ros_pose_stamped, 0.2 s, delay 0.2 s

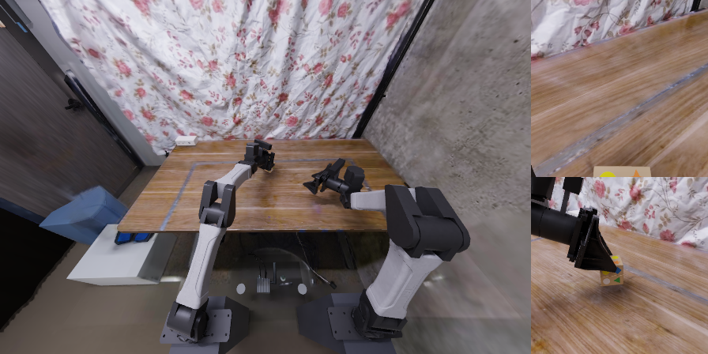R 496 -180 104, 70 70 -15, 71 -71 -2, 74. L 664 13 71, 73 -56 -38, -61 -80 1, 46. Camera 11 36 644, 69 0 -72, -2 -100 -1
right_pose: {position: {x: 0.4956, y: -0.1799, z: 0.1038}, orientation: {x: -0.704, y: -0.285, z: -0.599, w: 0.254}}
right_gripper: {position: 0.0740}
left_pose: {position: {x: 0.6639, y: 0.0130, z: 0.0706}, orientation: {x: 0.787, y: -0.263, z: 0.527, w: 0.182}}
left_gripper: {position: 0.0461}

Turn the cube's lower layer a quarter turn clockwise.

right_pose: {position: {x: 0.4956, y: -0.1799, z: 0.1037}, orientation: {x: -0.704, y: -0.284, z: -0.599, w: 0.254}}
left_pose: {position: {x: 0.6637, y: 0.0111, z: 0.0696}, orientation: {x: 0.783, y: -0.270, z: 0.529, w: 0.183}}
left_gripper: {position: 0.0298}
